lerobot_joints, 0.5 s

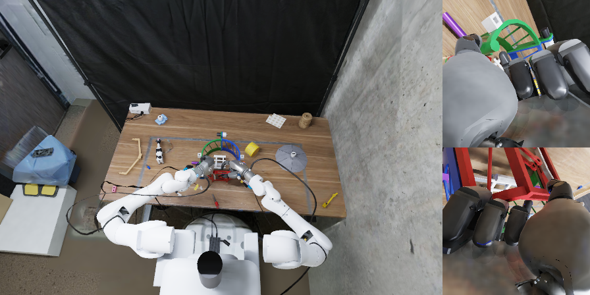R joints -54 -51 -33 -125 -13 -19 13, 460 0 129, -2 52 -86, -100 -4 0, 34, tips -74 -141 230, -70 -184 231, -31 -138 134, -12 -143 127, 7 -146 125. L joints 34 62 43 -134 97 -28 -27, 505 123 151, 76 42 -50, 47 -88 -3, 35, tips -54 148 220, -53 193 221, -18 147 127, 0 153 117, 17 159 112. Camera -125 -11 1378, 51 2 -86, 5 -100 1
{"right_j1.pos": -53.6, "right_j2.pos": -50.7, "right_j3.pos": -32.7, "right_j4.pos": -125.4, "right_j5.pos": -13.0, "right_j6.pos": -18.5, "right_j7.pos": 12.9, "right_grip.pos": 35, "right_thumb_x.pos": -74.1, "right_thumb_y.pos": -141.1, "right_thumb_z.pos": 230.2, "right_index_x.pos": -70.5, "right_index_y.pos": -183.9, "right_index_z.pos": 230.8, "right_middle_x.pos": -30.6, "right_middle_y.pos": -137.6, "right_middle_z.pos": 134.4, "right_ring_x.pos": -12.2, "right_ring_y.pos": -142.6, "right_ring_z.pos": 127.0, "right_little_x.pos": 6.6, "right_little_y.pos": -146.0, "right_little_z.pos": 125.4, "left_j1.pos": 34.5, "left_j2.pos": 61.9, "left_j3.pos": 43.3, "left_j4.pos": -134.4, "left_j5.pos": 96.8, "left_j6.pos": -28.4, "left_j7.pos": -27.1, "left_grip.pos": 37, "left_thumb_x.pos": -54.0, "left_thumb_y.pos": 148.2, "left_thumb_z.pos": 220.3, "left_index_x.pos": -53.2, "left_index_y.pos": 192.8, "left_index_z.pos": 221.0, "left_middle_x.pos": -17.8, "left_middle_y.pos": 147.0, "left_middle_z.pos": 126.6, "left_ring_x.pos": -0.4, "left_ring_y.pos": 153.0, "left_ring_z.pos": 117.1, "left_little_x.pos": 17.2, "left_little_y.pos": 158.9, "left_little_z.pos": 112.1}

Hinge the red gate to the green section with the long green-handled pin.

{"right_j1.pos": -53.5, "right_j2.pos": -50.6, "right_j3.pos": -32.6, "right_j4.pos": -125.6, "right_j5.pos": -13.1, "right_j6.pos": -18.4, "right_j7.pos": 12.7, "right_grip.pos": 41, "right_thumb_x.pos": -74.6, "right_thumb_y.pos": -140.2, "right_thumb_z.pos": 230.3, "right_index_x.pos": -70.8, "right_index_y.pos": -184.9, "right_index_z.pos": 231.0, "right_middle_x.pos": -30.6, "right_middle_y.pos": -137.6, "right_middle_z.pos": 134.4, "right_ring_x.pos": -12.2, "right_ring_y.pos": -142.7, "right_ring_z.pos": 127.0, "right_little_x.pos": 6.6, "right_little_y.pos": -146.2, "right_little_z.pos": 125.3, "left_j1.pos": 34.5, "left_j2.pos": 61.9, "left_j3.pos": 43.3, "left_j4.pos": -134.4, "left_j5.pos": 96.8, "left_j6.pos": -28.4, "left_j7.pos": -27.1, "left_grip.pos": 39, "left_thumb_x.pos": -53.8, "left_thumb_y.pos": 148.7, "left_thumb_z.pos": 220.2, "left_index_x.pos": -53.0, "left_index_y.pos": 192.4, "left_index_z.pos": 221.0, "left_middle_x.pos": -17.8, "left_middle_y.pos": 147.0, "left_middle_z.pos": 126.6, "left_ring_x.pos": -0.4, "left_ring_y.pos": 152.9, "left_ring_z.pos": 117.3, "left_little_x.pos": 17.2, "left_little_y.pos": 158.9, "left_little_z.pos": 112.1}
